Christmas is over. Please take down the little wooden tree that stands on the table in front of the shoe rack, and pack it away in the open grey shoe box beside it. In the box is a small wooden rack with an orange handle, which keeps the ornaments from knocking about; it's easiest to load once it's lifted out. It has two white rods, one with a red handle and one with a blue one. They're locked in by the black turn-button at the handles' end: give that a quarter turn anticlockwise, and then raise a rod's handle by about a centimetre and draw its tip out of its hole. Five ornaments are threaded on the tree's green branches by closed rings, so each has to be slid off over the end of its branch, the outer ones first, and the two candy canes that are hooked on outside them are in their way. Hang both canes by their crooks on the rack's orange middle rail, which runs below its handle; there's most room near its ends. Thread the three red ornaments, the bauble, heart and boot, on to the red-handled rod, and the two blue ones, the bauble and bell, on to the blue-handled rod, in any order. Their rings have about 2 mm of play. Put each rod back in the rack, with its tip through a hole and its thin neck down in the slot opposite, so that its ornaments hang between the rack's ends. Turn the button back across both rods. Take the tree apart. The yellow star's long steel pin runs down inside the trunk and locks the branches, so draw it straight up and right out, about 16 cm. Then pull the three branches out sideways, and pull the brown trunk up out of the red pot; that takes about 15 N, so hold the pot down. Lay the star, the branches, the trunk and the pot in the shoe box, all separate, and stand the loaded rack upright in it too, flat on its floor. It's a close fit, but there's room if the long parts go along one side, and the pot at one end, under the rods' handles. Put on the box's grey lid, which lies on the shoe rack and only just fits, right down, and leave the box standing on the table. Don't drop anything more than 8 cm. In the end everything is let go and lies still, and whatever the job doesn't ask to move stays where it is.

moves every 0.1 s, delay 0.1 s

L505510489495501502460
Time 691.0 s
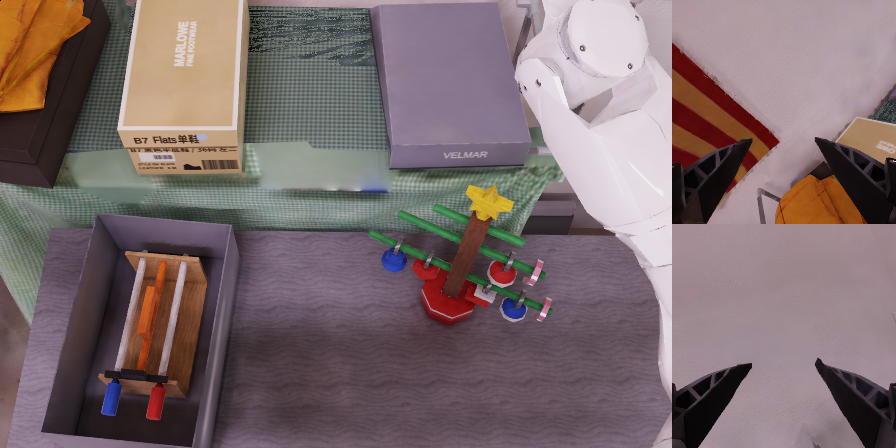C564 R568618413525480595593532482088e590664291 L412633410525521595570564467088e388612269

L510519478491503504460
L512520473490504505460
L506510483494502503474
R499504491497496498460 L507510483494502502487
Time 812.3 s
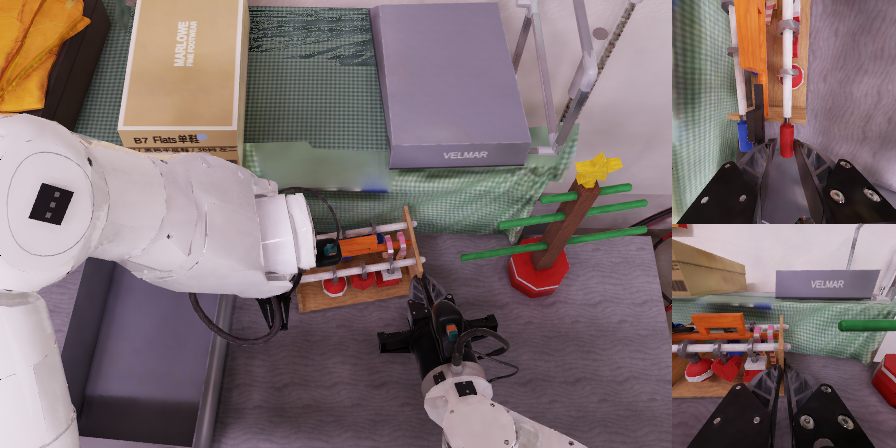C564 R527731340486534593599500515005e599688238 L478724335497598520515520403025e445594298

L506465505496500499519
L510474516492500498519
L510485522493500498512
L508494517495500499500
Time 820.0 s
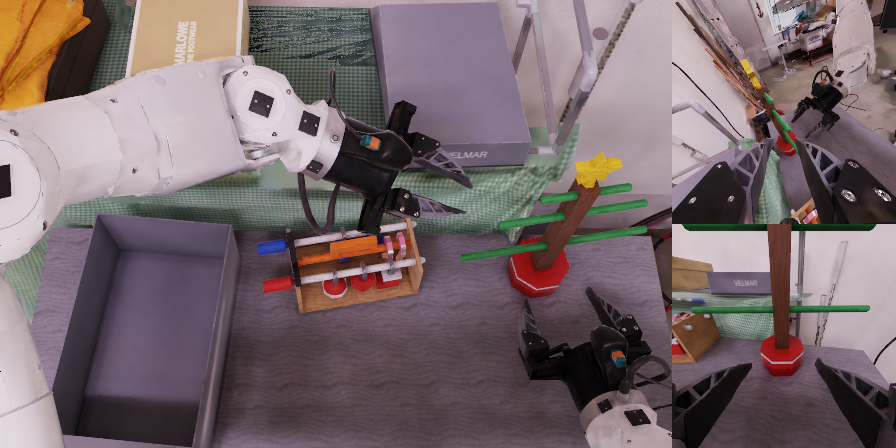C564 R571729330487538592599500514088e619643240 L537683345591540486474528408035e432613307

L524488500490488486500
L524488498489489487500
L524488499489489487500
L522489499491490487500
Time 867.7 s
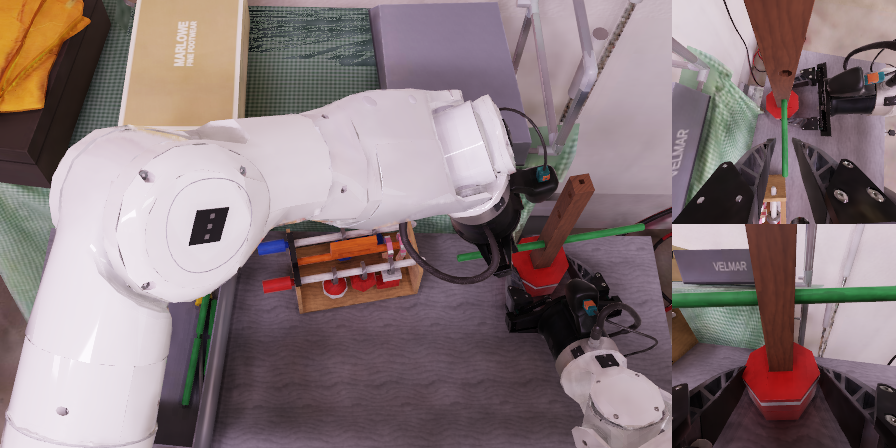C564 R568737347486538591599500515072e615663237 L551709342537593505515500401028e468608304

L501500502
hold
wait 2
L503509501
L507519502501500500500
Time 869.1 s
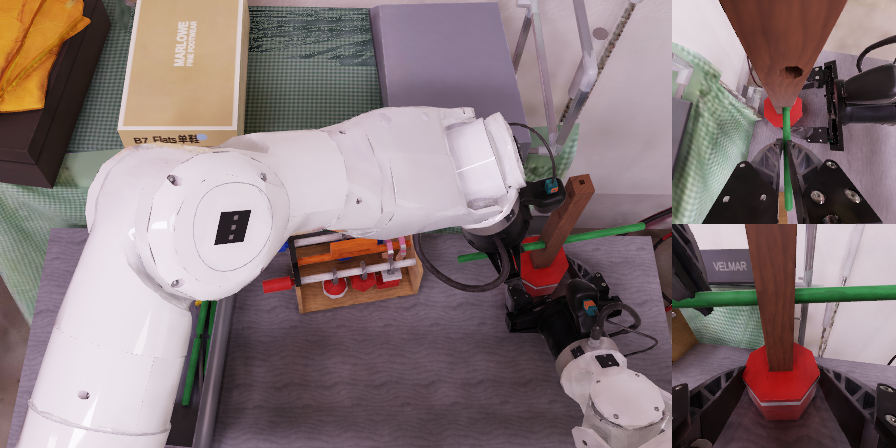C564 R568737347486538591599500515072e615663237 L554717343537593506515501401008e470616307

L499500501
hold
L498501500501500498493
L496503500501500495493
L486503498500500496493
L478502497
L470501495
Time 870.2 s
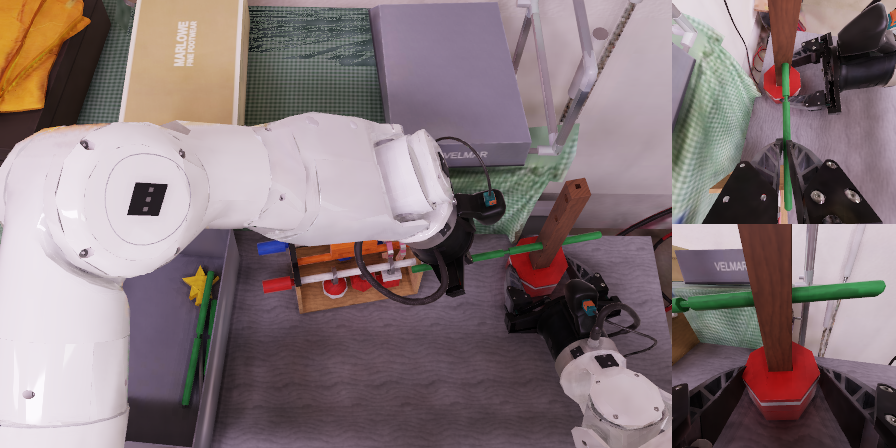C564 R568737347486538591599500515072e615663237 L536719340542591506514500401008e455611307

L463500494
L463500494
L464499495
L468483496
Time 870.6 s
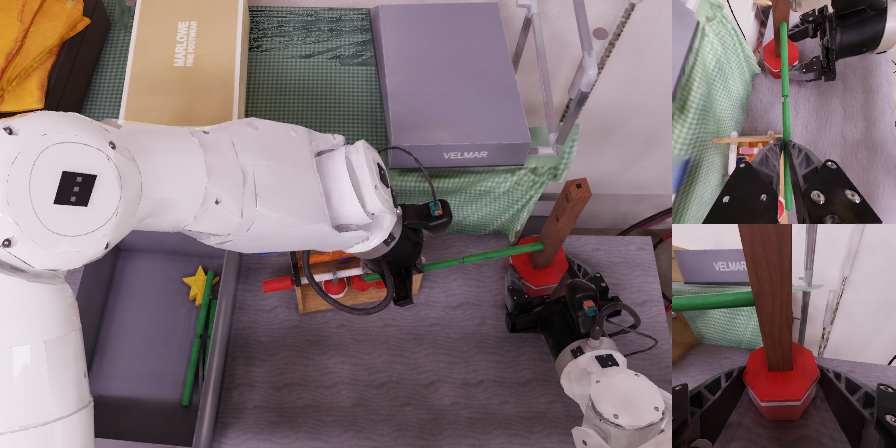C564 R568737347486538591599500515072e615663237 L521720338542591506514500401008e444606305

L473468496
L473467495500494500493
L471475492499489500493
L480485493499492500493
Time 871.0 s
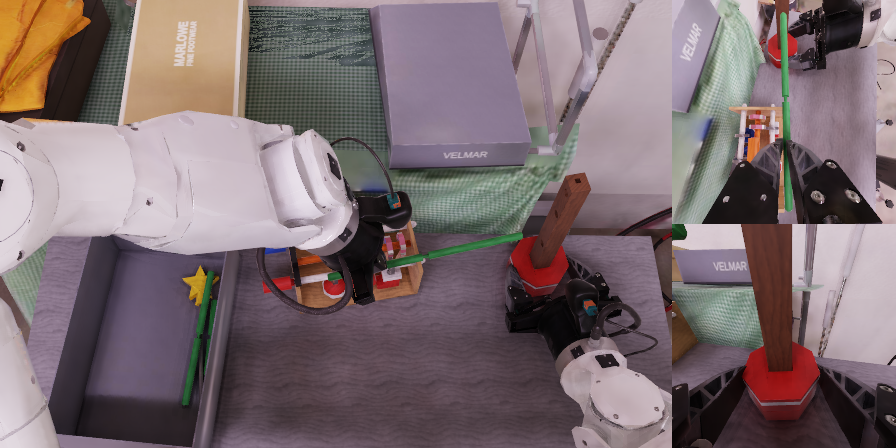C564 R568737347486538591599500515072e615663237 L510710335541591508522499402008e434599299

L478490491498490500493
L472494487497486500493
L476495489498489500493
L476495488497488500493
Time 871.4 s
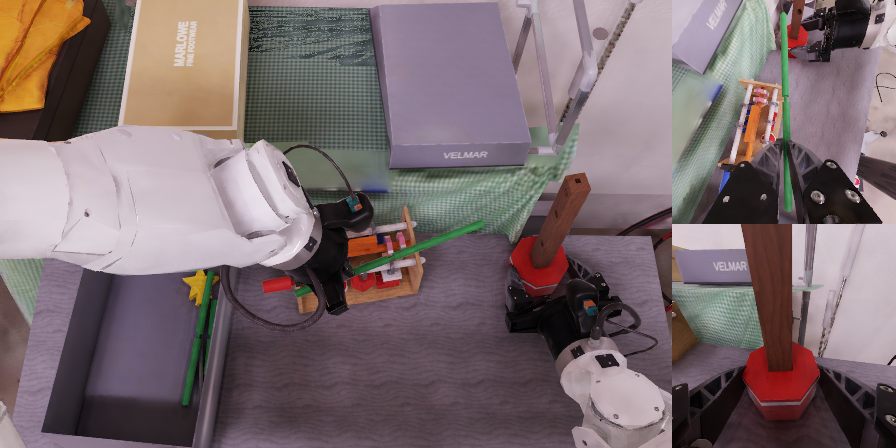C564 R568737347486538591599500515072e615663237 L500707331539592511536496407008e425595293

L472495486496485500493
L477495489498489500493
L477494489498489500493
L471494486497485501493
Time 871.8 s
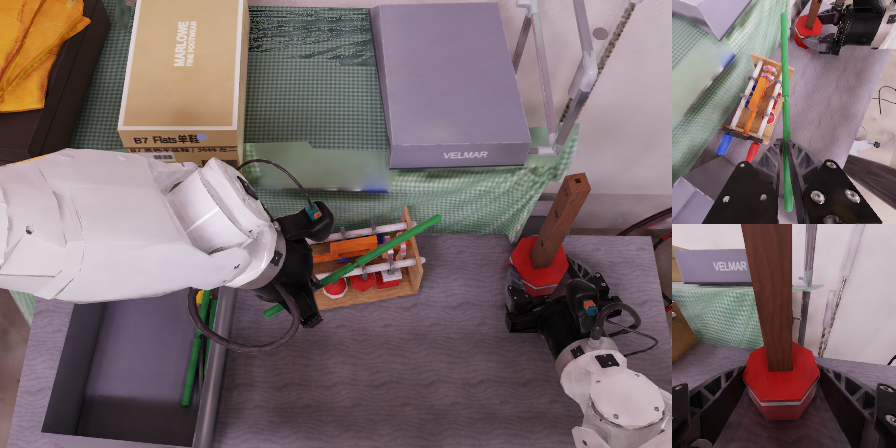C564 R568737347486538591599500515072e615663237 L490706326536592513552492415008e417593287

L477495489497488500493
L478495489498488500493
L472495486497485500493
L477495488497489500493
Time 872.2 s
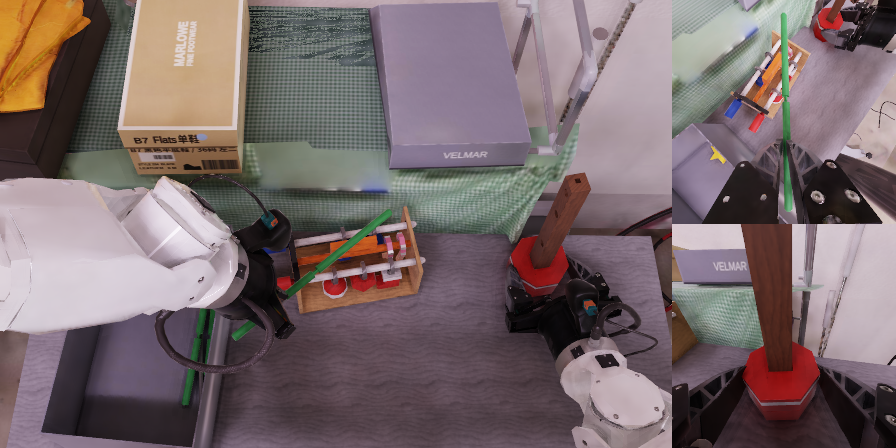C564 R568737347486538591599500515072e615663237 L479705321532594515568489428008e410591279

L477494490498489500493e488495476
L472495487497485500493
L478495489498488500493
L478494489498488500493
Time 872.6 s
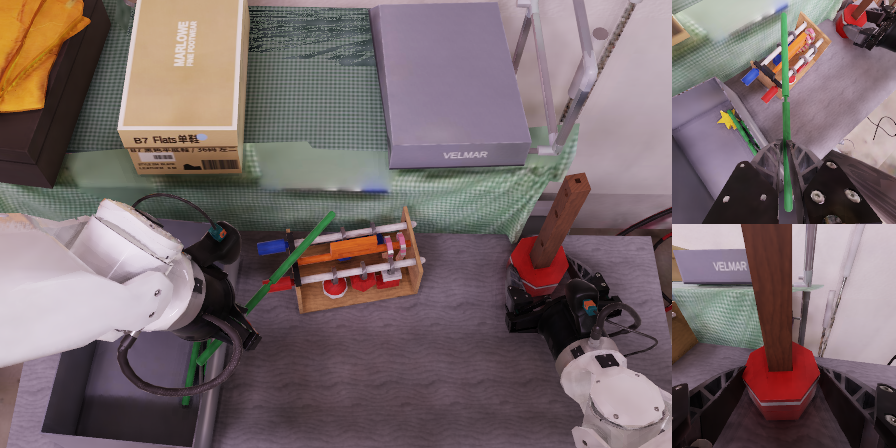C564 R568737347486538591599500515072e615663237 L469703316529594516579486441008e404590269

L472495486497486500493
L478495490498489500493
L478494491498488500493
L472495487497485501493
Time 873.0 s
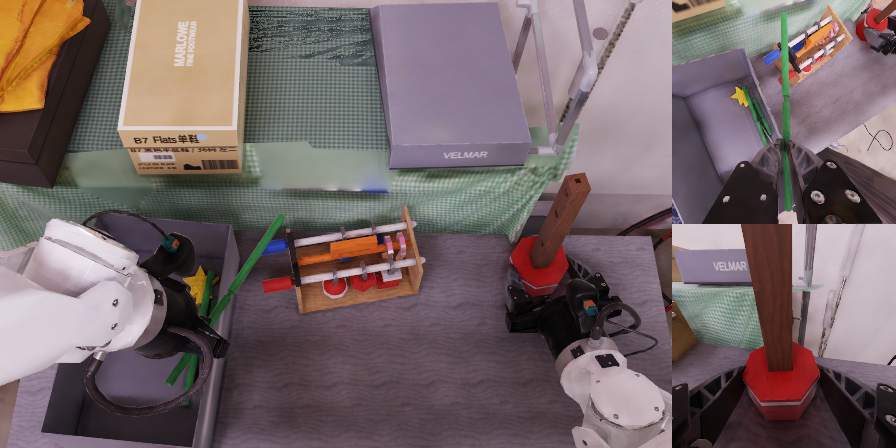C564 R568737347486538591599500515072e615663237 L459702311525596516589485457008e400590259

L478495490498488500493
L477502494499490499493
L471510496499489499493
L476510496499490499493
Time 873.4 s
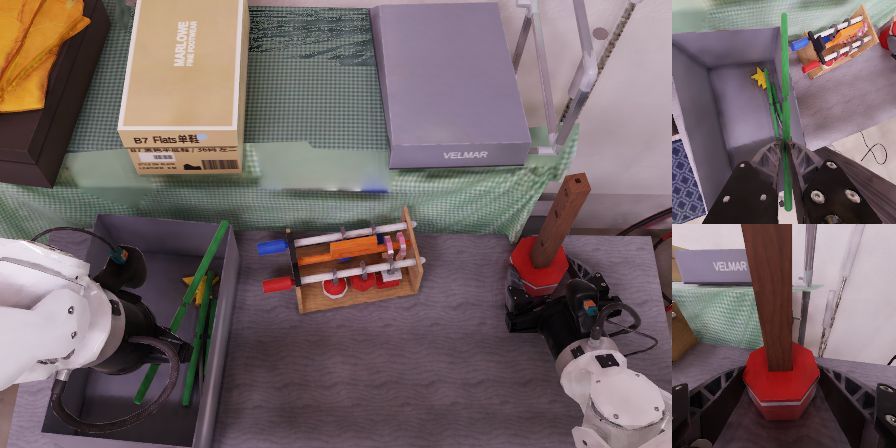C564 R568737347486538591599500515072e615663237 L448704308522596517595484473008e397591251

L490519499500493495493
L500530501500494492493
L503529498498495493493e488517518
L507529497497496492493e488519520
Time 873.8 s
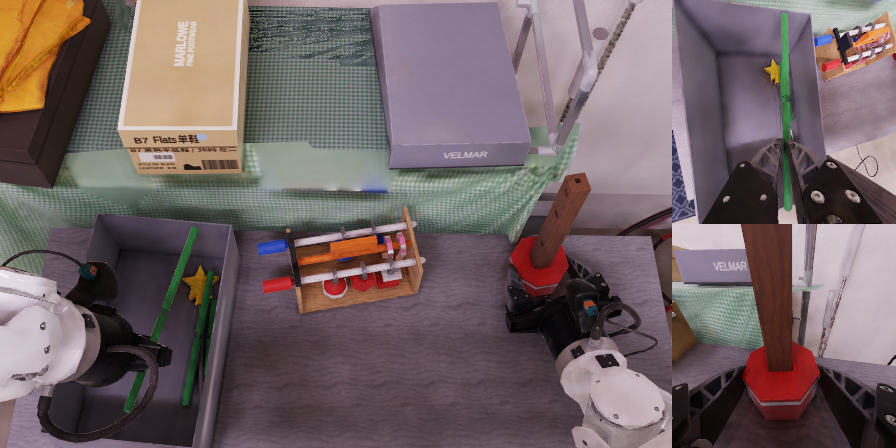C564 R568737347486538591599500515072e615663237 L446713308527594519595476481008e392597253

L508533498498496491493
L509532496498496492493
L509529496498497493493
L508525498498497493493
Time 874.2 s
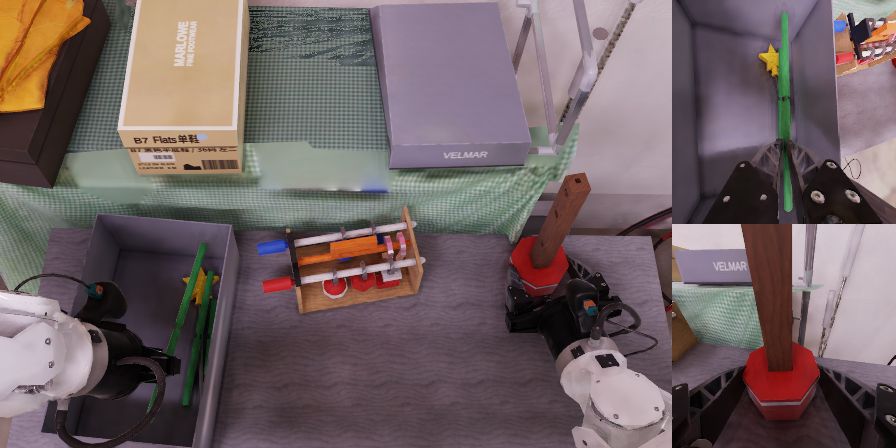C564 R568737347486538591599500515072e615663237 L448724308536591519593467486008e387606258

L507521498498497494493
L506517498499498495493
L505514499499499496493
L504511500
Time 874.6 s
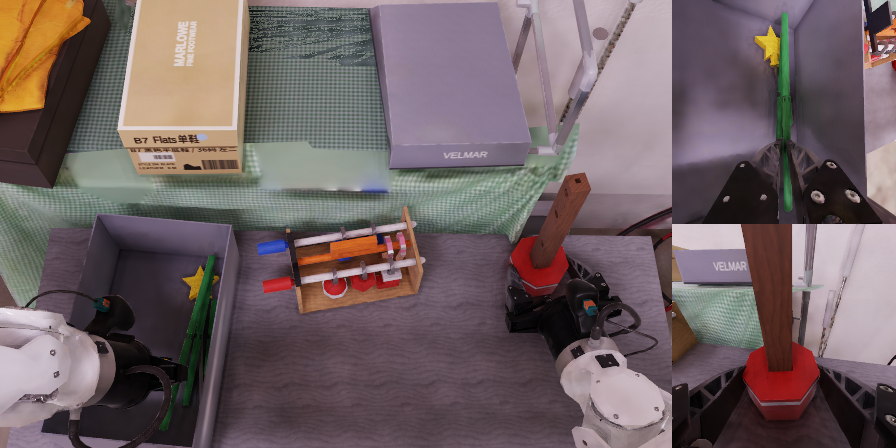C564 R568737347486538591599500515072e615663237 L451731307541589518591460489008e383615261

L503509499
L502509498
L502509498
L502509499
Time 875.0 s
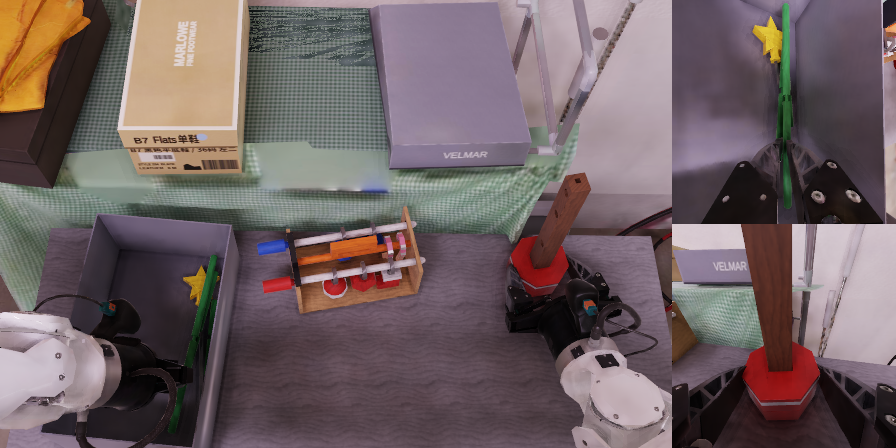C564 R568737347486538591599500515072e615663237 L452734307542589518591459489008e382619261

L502508499e499506504
L501505499e501502504
L499503499
L499501499
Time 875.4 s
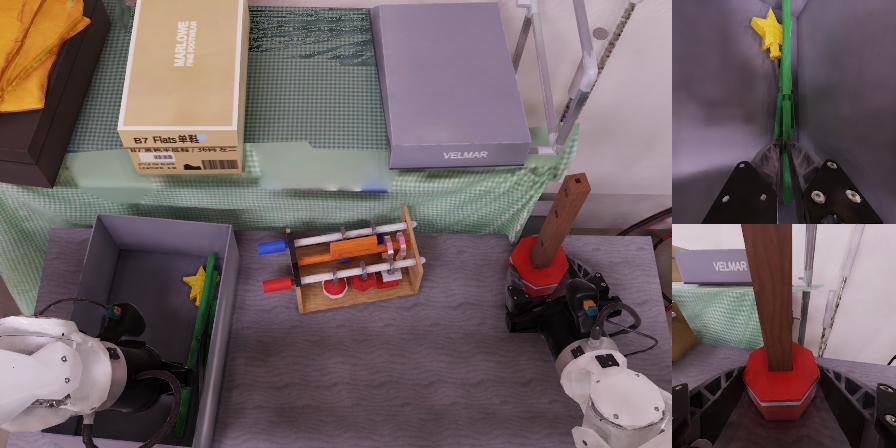C564 R568737347486538591599500515072e615663237 L453736307542589518591459489008e382622262

hold
hold
L499501499500499500514
L499501499500499500512
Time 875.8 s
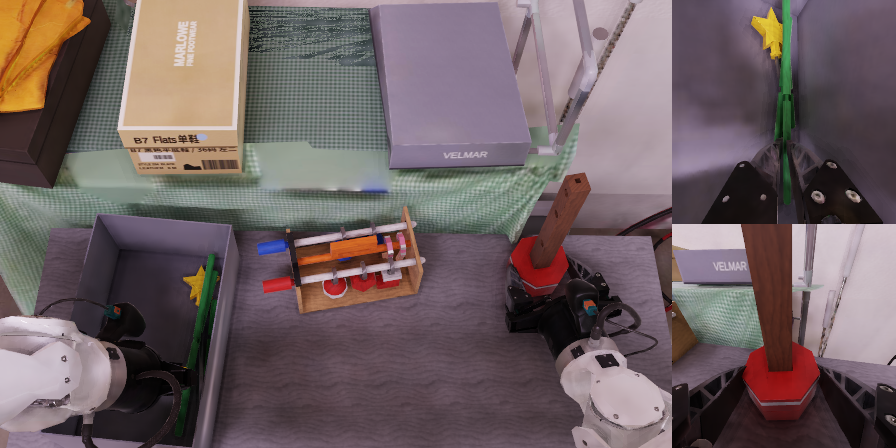C564 R568737347486538591599500515072e615663237 L452737307542589518591459490010e382621262

L500499500500500500509
L500499502
hold
hold
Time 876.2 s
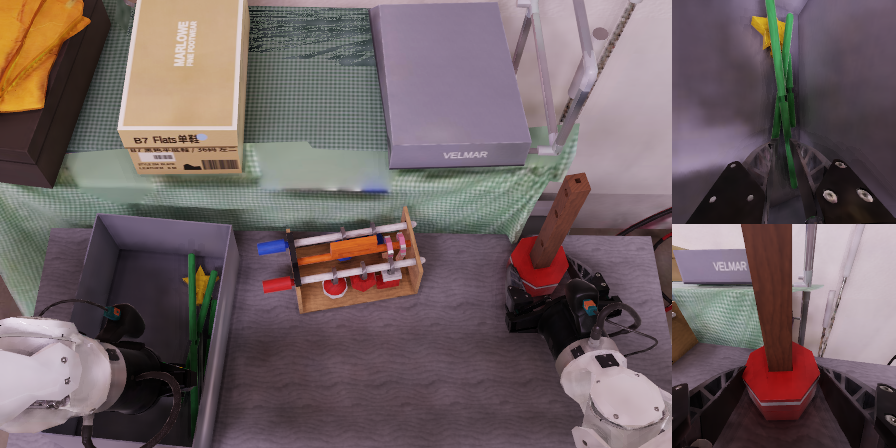C564 R568737347486538591599500515072e615663237 L452736307542589518591459490019e382621262

hold
hold
L496478500500507500500
L492455500500514500500
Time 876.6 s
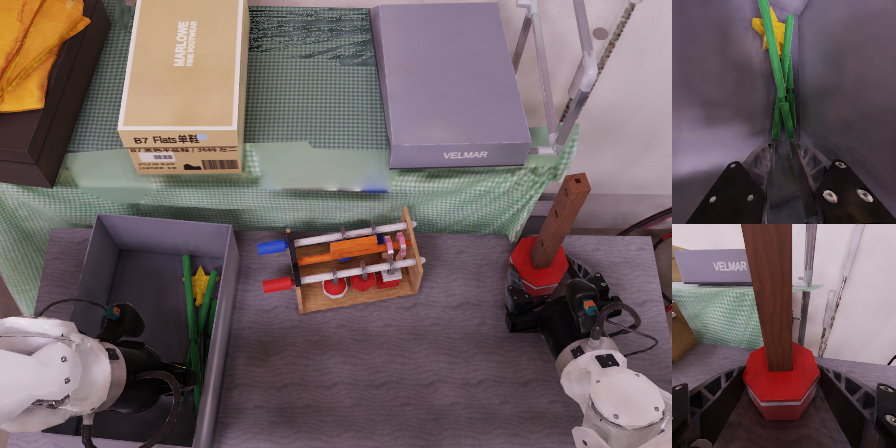C564 R568737347486538591599500515072e615663237 L452734305544589514590458487019e384617261

L487440507502517501500
L485440507502517502500
L496451511506515500500
L508461515508513498500e512480489
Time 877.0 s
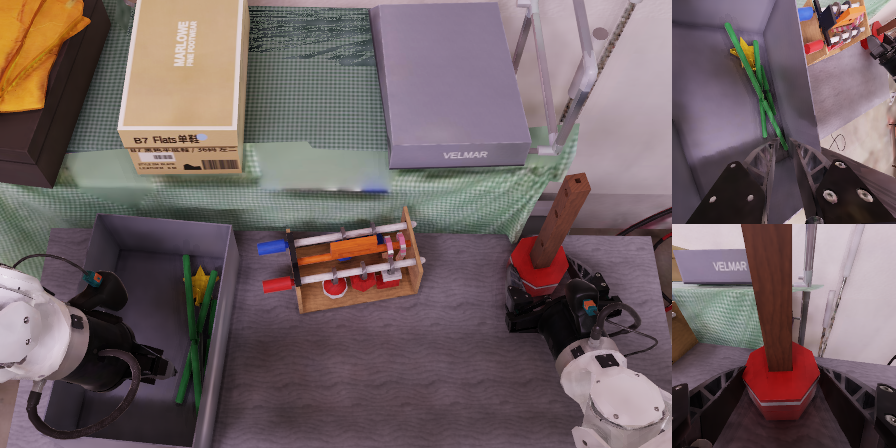C564 R568737347486538591599500515072e615663237 L450712307547588506584457466019e389602257

L523478514509510495522e503495500
L530491515510507495522
L536498510509505493512
L523499504505503495500
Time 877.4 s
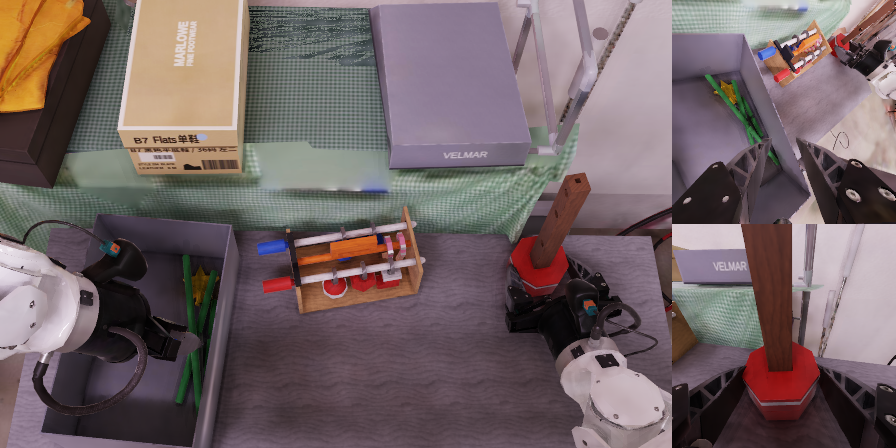C564 R568737347486538591599500515072e615663237 L461706313555583512576457451040e390601257

L523499504505504495500
L530498510508505494500
L537498511509505492500
L523500504505503495500
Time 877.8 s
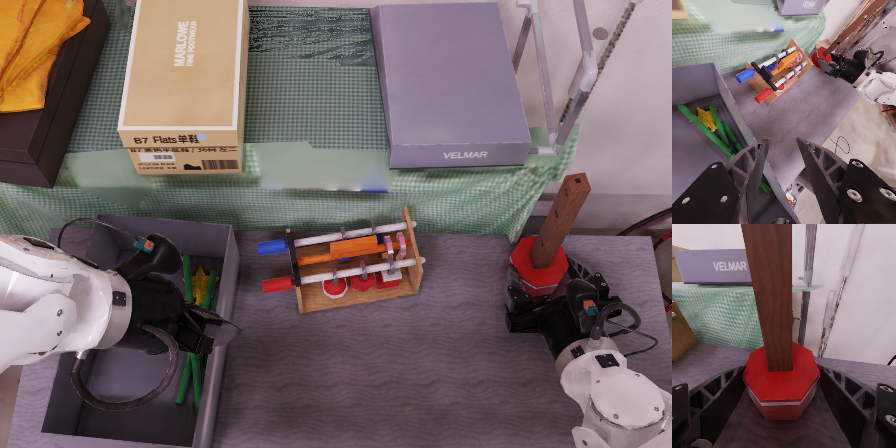C564 R568737347486538591599500515072e615663237 L471705317562577517569457442040e388606261

L523501503505503496500
L530499509508505494500
L536499509508506493500
L521501504504503496500
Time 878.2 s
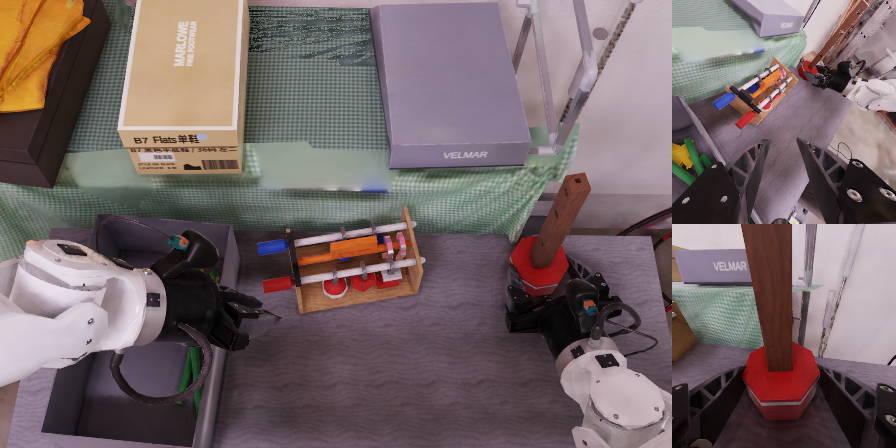C564 R568737347486538591599500515072e615663237 L483704320569569522563458434040e388611268

L521502504505504496500
L529499510508505494500
L535500509508506494500e517502534
L521503503504504497500
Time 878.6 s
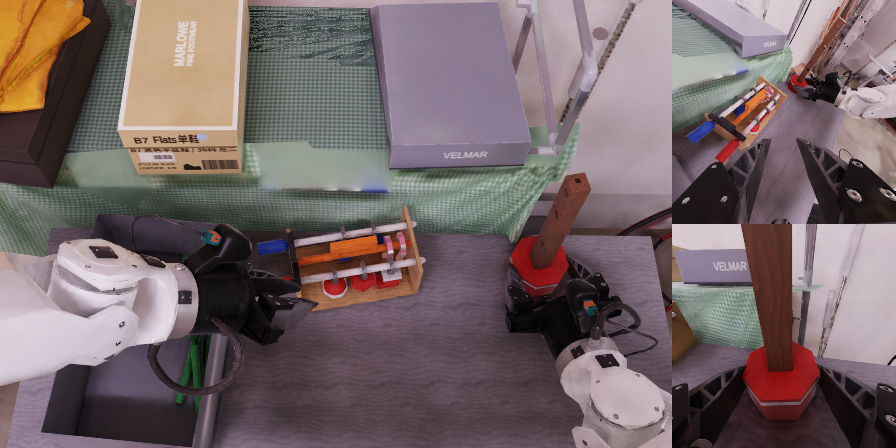C564 R568737347486538591599500515072e615663237 L494703324576561524556460427040e391613277

L521503503505504497500
L529499510508504494500
L536500510509506494500
L522503504505504497500
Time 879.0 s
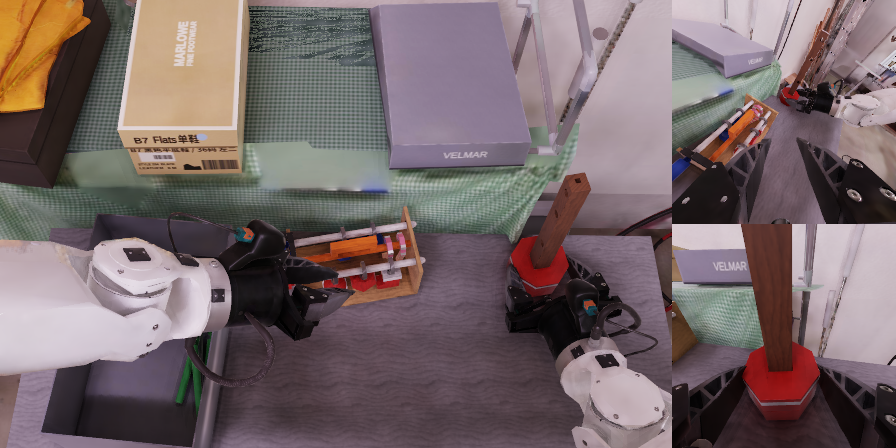C564 R568737347486538591599500515072e615663237 L504702327581552526549464420040e397615286

L522502503505504497500
L529499509508505495500
L536500510509506494500
L522502504505504496500
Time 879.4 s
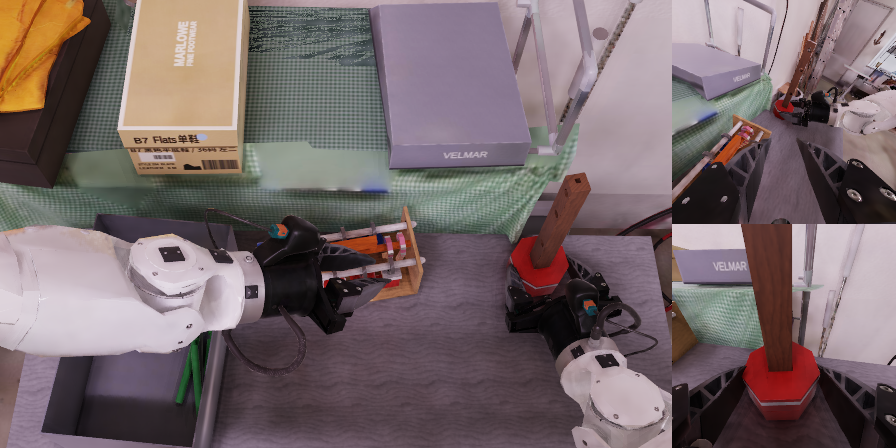C564 R568737347486538591599500515072e615663237 L515701331586543527542470414040e404618295

L523502503505504496500
L530499509508505494500
L537499510509506494500
L523501504505504497500
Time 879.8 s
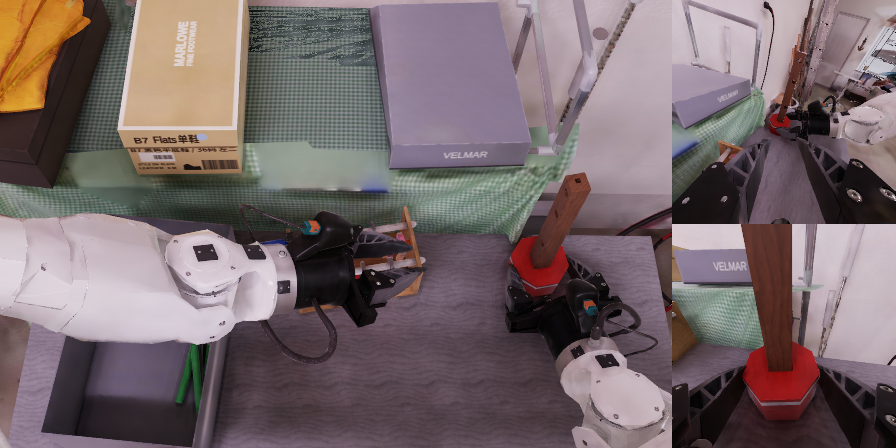C564 R568737347486538591599500515072e615663237 L526701334591534525535475409040e412623302

L523501504505504496500
L530499509508504494500
L537499509509506493500
L523501504505504496500
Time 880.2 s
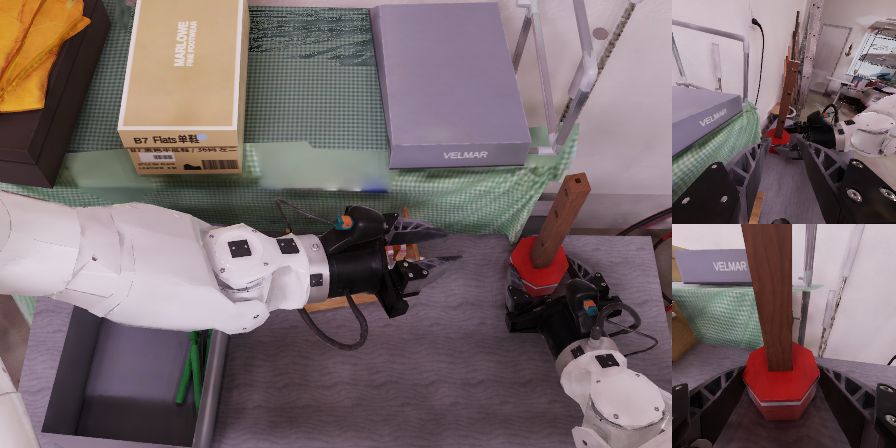C564 R568737347486538591599500515072e615663237 L537700338594524523528482406040e420628307

L523501505505504496500
L530498508508505495500e528513512
L534499508509505494500e532515512
L524500503506504496500
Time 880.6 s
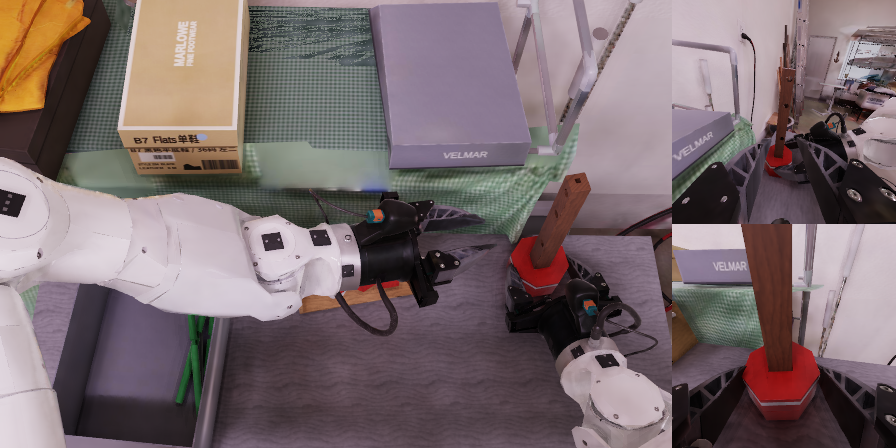C564 R568737347486538591599500515072e615663237 L547699341597515521522490403040e429633311

L520501502504504497500
L519499504505503497500
L518499504505503497500
L515500502503503497500
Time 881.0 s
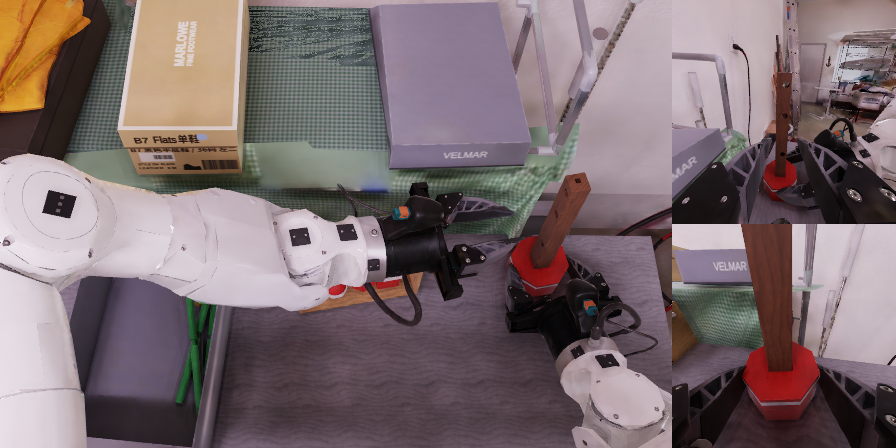C564 R568737347486538591599500515072e615663237 L554699343598510518518495402040e436637313

L512500501503502497500
L510500500502501498500
L509500500502501499500
L509499501502502499500
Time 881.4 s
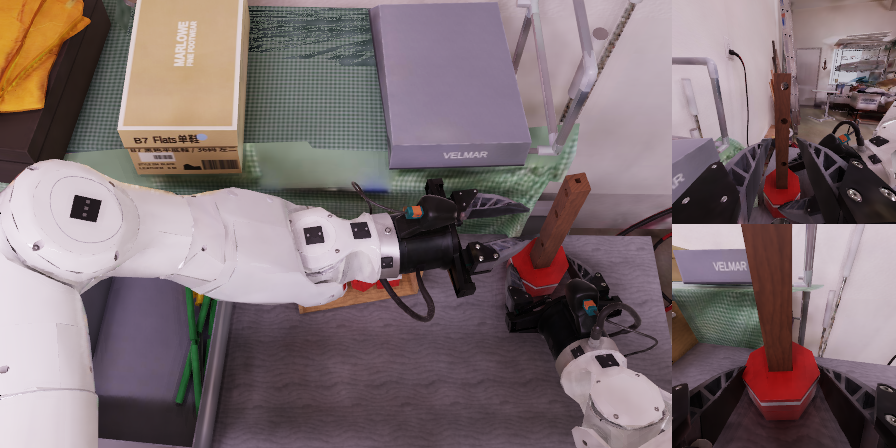C564 R568737347486538591599500515072e615663237 L557699344598507516517498401040e439640314

L509499501502502498500e503510500
L509499501502502498500e502511500
L505501500
L502500499
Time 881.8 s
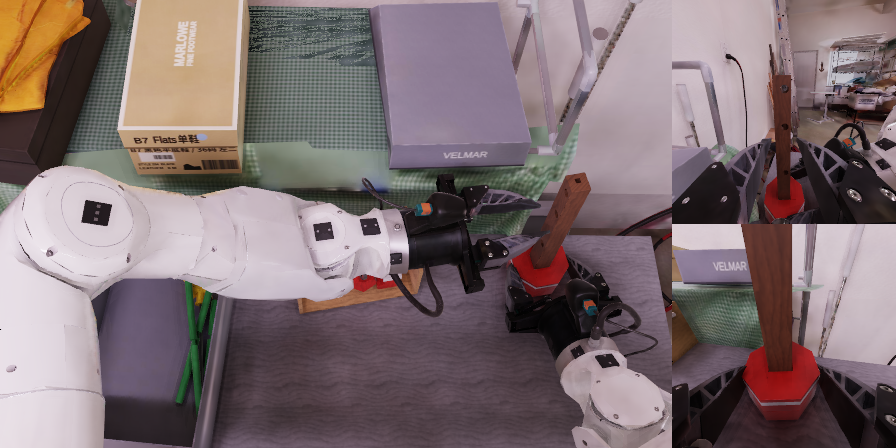C564 R568737347486538591599500515072e615663237 L560699345599504515515500401040e441643314

L501500498
L501500498
L501500498
L501500498
hold
L510500503501500498500
L519500507501499496500
L522500506501500497500
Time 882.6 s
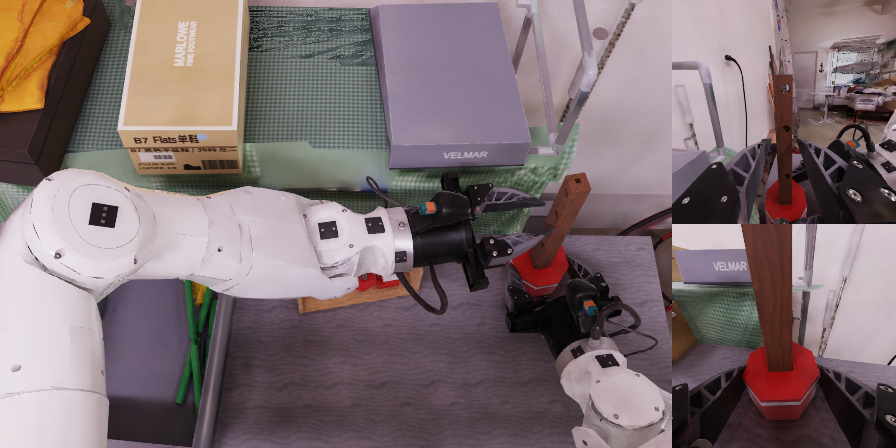C564 R568737347486538591599500515072e615663237 L564698346599502515515501401040e443645314

L520501503
L511500502500500499460
L504500500499500499460
L500500501499499500474
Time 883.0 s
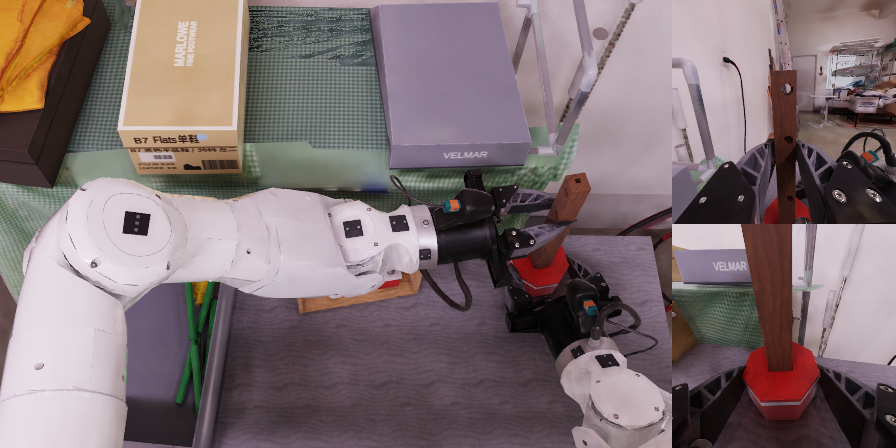C564 R568737347486538591599500515072e615663237 L569699346599500514514501401022e448647314

L500500501500499500480
L500500500500500500480
L500500500500500500480
hold
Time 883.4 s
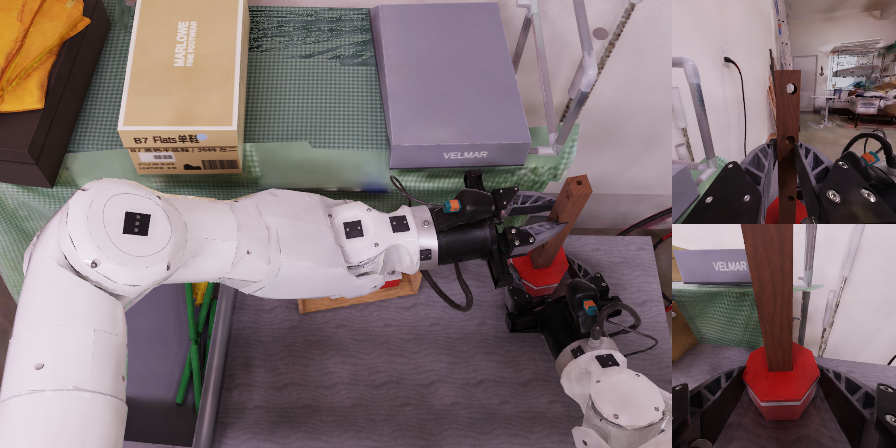C564 R568737347486538591599500515072e615663237 L569699346599500515515500401022e448647314

hold
L500496501
L500492501
L499486500
L499481501
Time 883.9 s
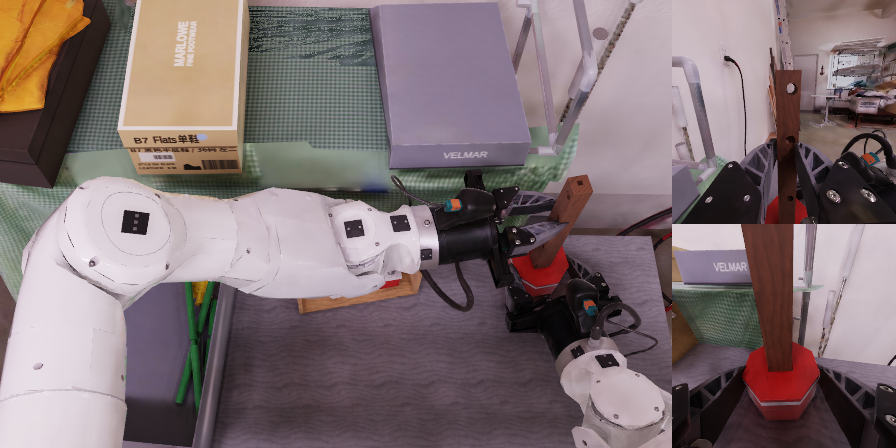C564 R568736347486538592599500515072e615663237 L568698346599502515515500401022e447646314

R501502499 L500471501
R502504498 L500462501
R503507497 L494454499502501497490
R501505497 L486459499
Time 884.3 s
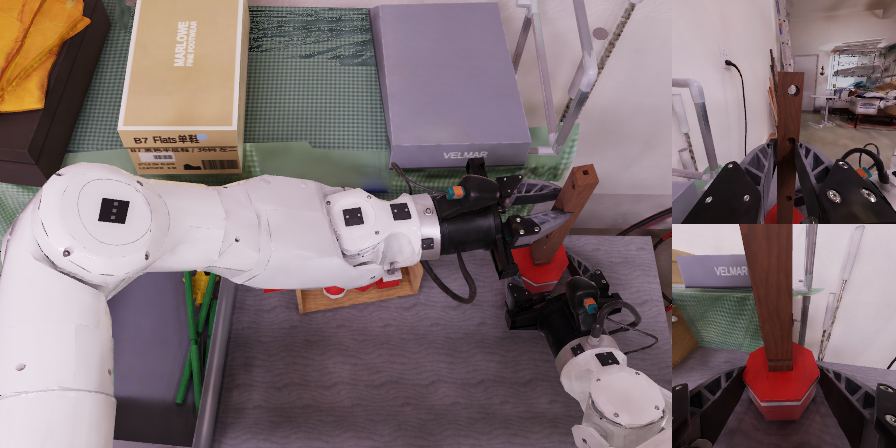C564 R569737347487538591599500514072e615663238 L568687345599501514514500401022e443639314

L484471501
R499500499500500500517 L480474500500499500490
R499500499500500500517 L474475498499498501490
R498500499500499500515 L471473499499498501490
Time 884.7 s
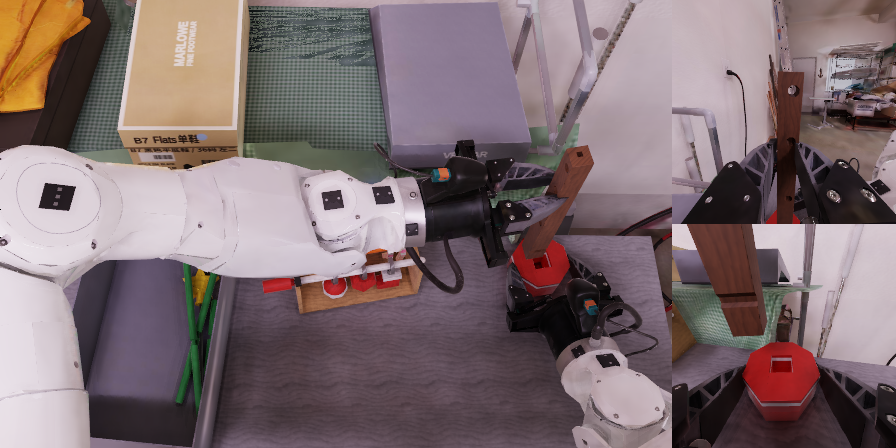C564 R568736347487538592599500514086e615663237 L560677344599502515515499401022e434631312

R500502499 L467484499495496505490
L463495498492493508490
R501502500 L471497499494494506490
R504495487 L475499499494495505490
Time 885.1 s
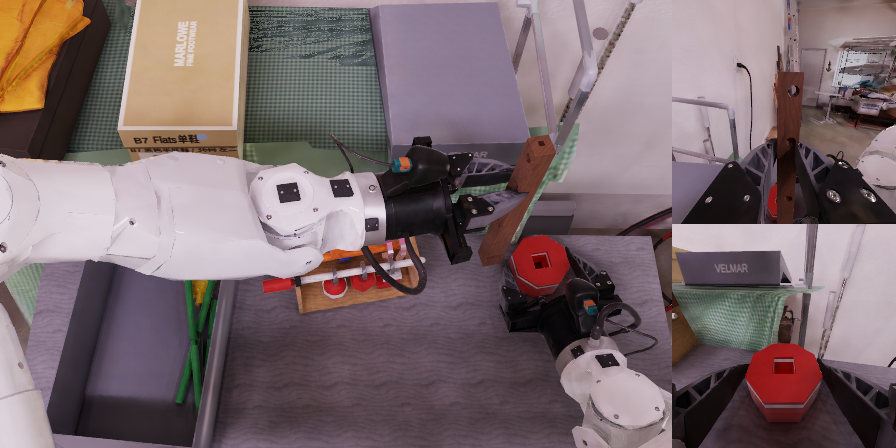C564 R568736347486538592599500515088e615661238 L548674343597512521522492403022e423622307

R506488473 L473502498493494507490
R506485466 L470503498492493507490
R502491478 L481499500496496504490
R503492479499496500500 L477501499494495505490
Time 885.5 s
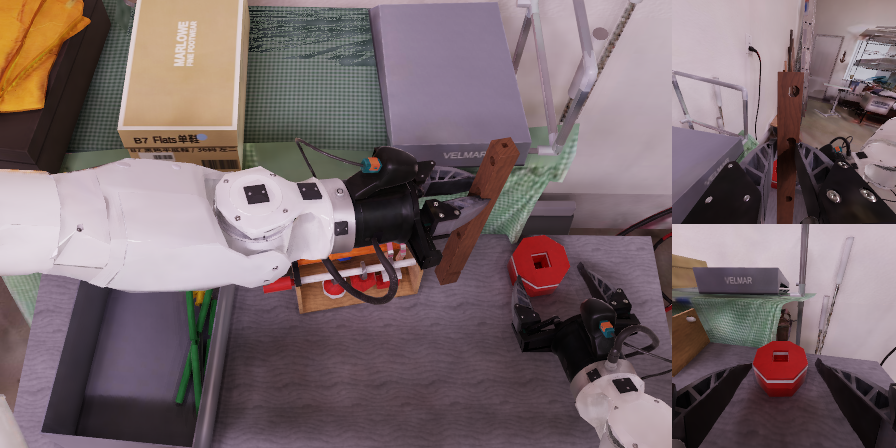C564 R570731338486538592599499515088e618649239 L539676342594523526529485406022e415617302

R507487474500494501500 L469504497491493509490
R508491476499494500500 L472501498493494507490
R507495482500490500500 L472499499493494506490
R508493485501486501500 L466504497490493509490
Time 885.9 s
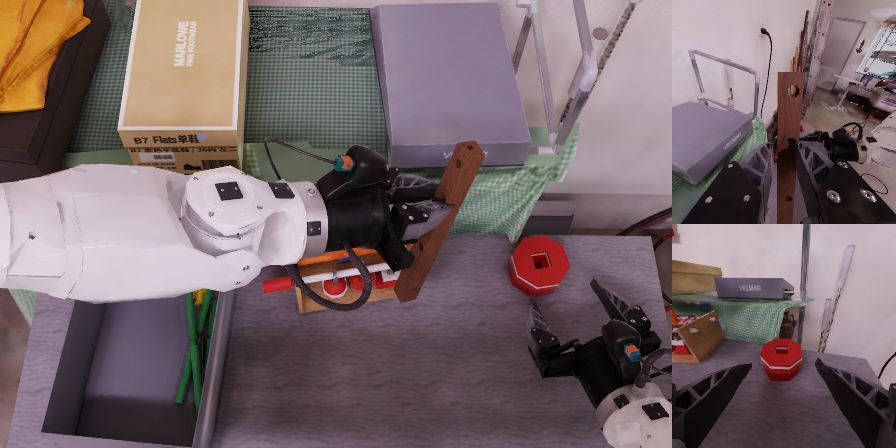C564 R572726330475535590597502526088e619636242 L528680341588538529539478411022e408613296

R512496489500489499500 L472501499493494507490
R512496490501489499500 L472500499494493506490
R511494489502486500500 L467504497491492509490
R513497491501489499500 L473501498493494507490
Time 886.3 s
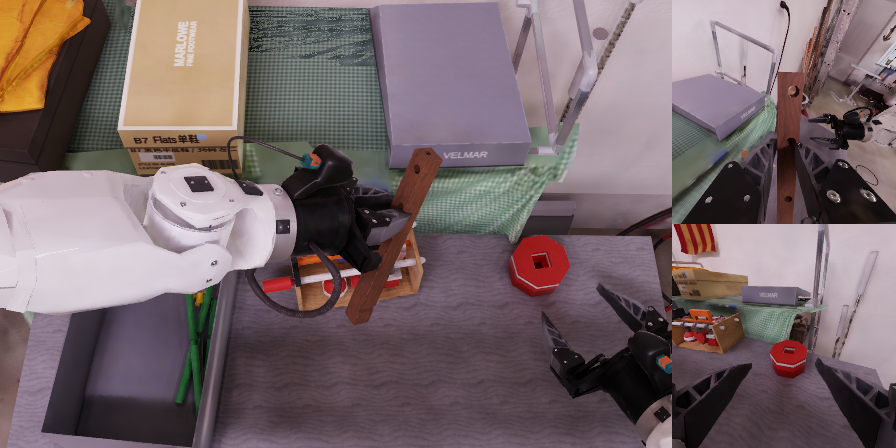C564 R575723325458533585590501544088e618628245 L515683339579553531551472419022e402610289

R513496491501489499500 L473499499493494506490
R511493488502486500500 L467504496490493508490
R512495491501489500500e501498492 L473501499493494507490e494490484
R508499497500496499500e502502490 L473501499493494507490e496489485
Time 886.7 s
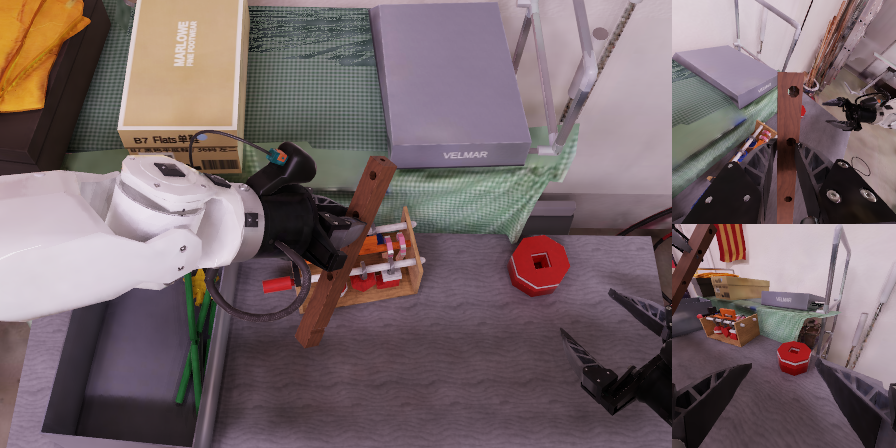C564 R579721320444532577581501559088e617625246 L504685338570565530560469427022e398607282

R504499502 L467505496491493509490
L473502498493494507490
L473501499493494507490
L467504497491493509490
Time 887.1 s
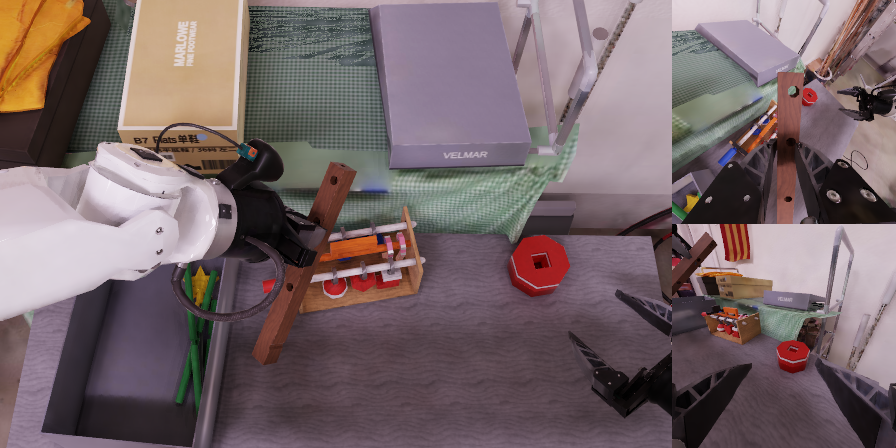C564 R580720321444531577581500559088e618625244 L492688336559577526570468436022e397604277

L473502499493494507490
Re501504493 L473502499493494507490
Re501504492 L467505497491492509490
L473503499493494507490
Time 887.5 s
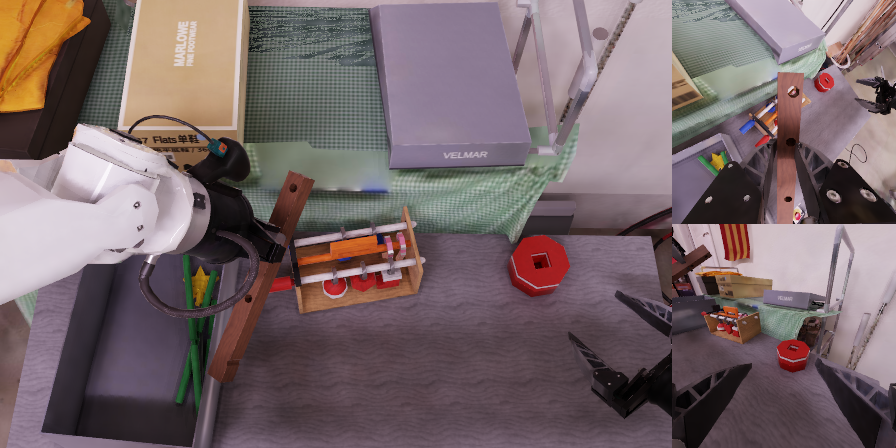C564 R580720321444531577581500558088e618625243 L479690334546586521580470447022e396602274

L474503499493495508490
L468505497491493509490
L473504498493494508490
L472504498493494508490e514483499
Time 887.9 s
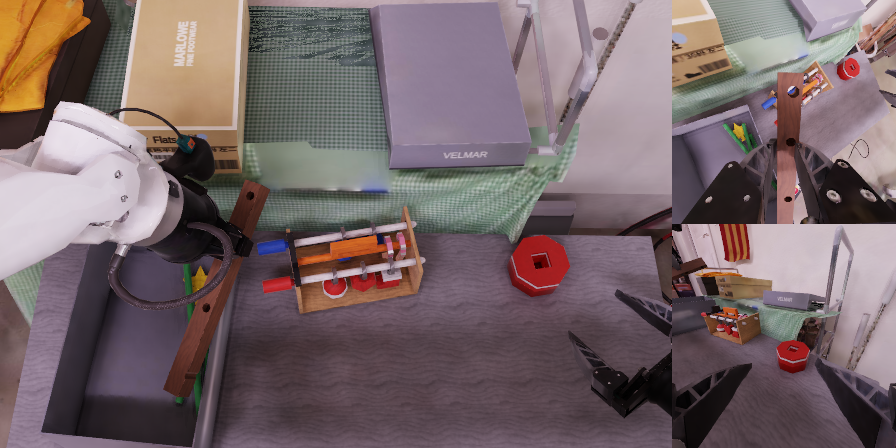C564 R580720321444531577581500559088e618626242 L468693333534593514587474457022e398598273

L467505496490493509490e519480501
L471503499493494508490
Re501504494 L473507500494494507490
Re501504493 L470512497492492507490
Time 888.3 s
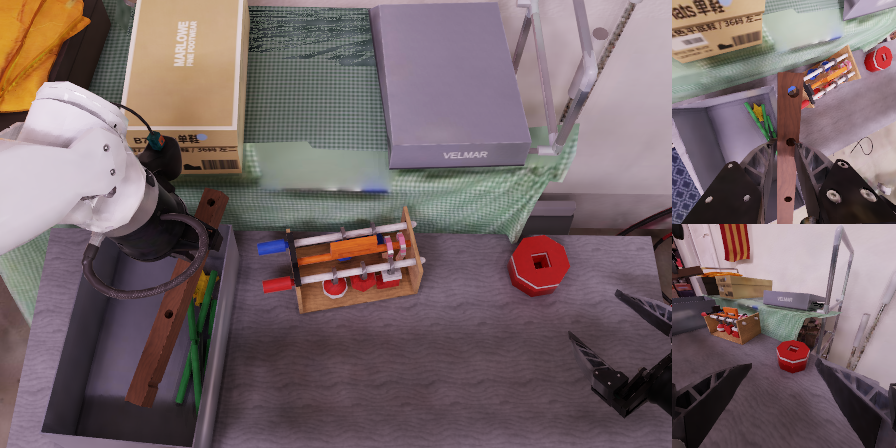C564 R579721321444532577581500559088e618626242 L457695332523597505592480468022e403593273

L474512497493493506490e516490507
L487521499497493502490e513494510
L494530501499492500490
L497534497498492498490
